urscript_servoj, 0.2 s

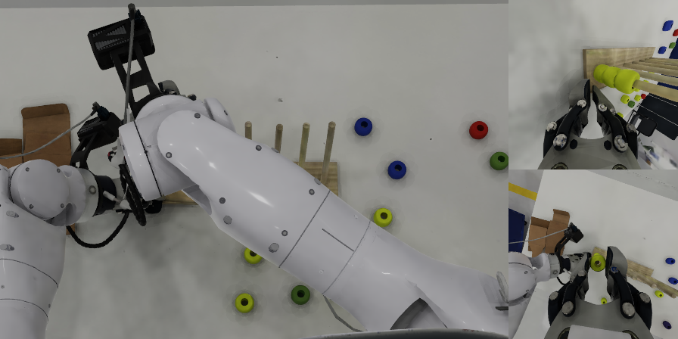R joints -12 -105 31 -48 -49 35 62, 584 135 239, 56 18 -81, 30 -95 0, 28. L joints 30 -81 -79 -21 39 -22 -62, 544 159 18, 21 -64 -74, -7 -77 64, 0. Camera 190 40 1052, 35 -3 -94, -8 -100 0
servoj([-0.2169, -1.8377, 0.5350, -0.8303, -0.8630, 0.6162, 1.0736]) # right
rq_move(194) # right
servoj([0.5193, -1.4197, -1.3760, -0.3744, 0.6777, -0.3911, -1.0864]) # left
rq_move(255) # left

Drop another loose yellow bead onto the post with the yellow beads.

servoj([-0.2225, -1.8423, 0.5330, -0.8200, -0.8627, 0.6125, 1.0671]) # right
rq_move(219) # right
